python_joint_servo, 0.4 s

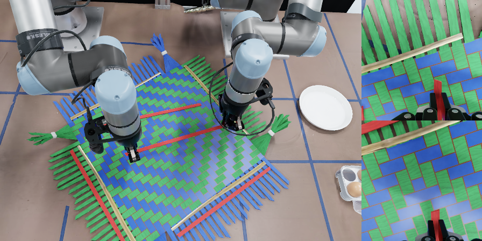R joints 106 -63 101 -128 -90 88, 545 -78 54, -1 1 -100, -95 -31 0, 9. L joints -94 -102 -124 -44 90 -112, 450 206 54, 0 0 -100, 95 31 0, 8. Camera 870 14 802, -50 6 -87, 1 100 6
right.servo_j([1.845, -1.099, 1.758, -2.242, -1.563, 1.529])
right.gripper.move(0.009)
left.servo_j([-1.641, -1.776, -2.162, -0.767, 1.572, -1.960])
left.gripper.move(0.008)

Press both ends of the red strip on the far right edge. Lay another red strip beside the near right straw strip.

right.servo_j([1.852, -1.105, 1.752, -2.228, -1.579, 1.540])
right.gripper.move(0.000)
left.gripper.move(0.000)
